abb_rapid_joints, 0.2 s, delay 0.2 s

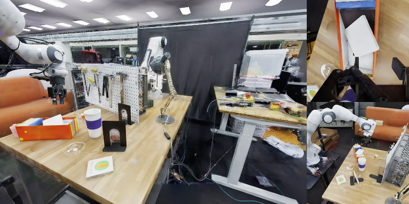R joints 37 39 0 -83 1 106 91, 513 391 183, -22 -16 -96, 80 53 -27, 63. Camera 143 -470 444, 84 45 -31, 48 -88 3
MoveAbsJ [37.3,39.0,-0.1,-82.6,1.0,106.1,91.4], vmax, fine, tool0;
g_MoveTo 62.7;

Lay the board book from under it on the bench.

MoveAbsJ [37.4,39.3,0.1,-82.2,0.6,106.1,91.6], vmax, fine, tool0;
g_MoveTo 62.9;
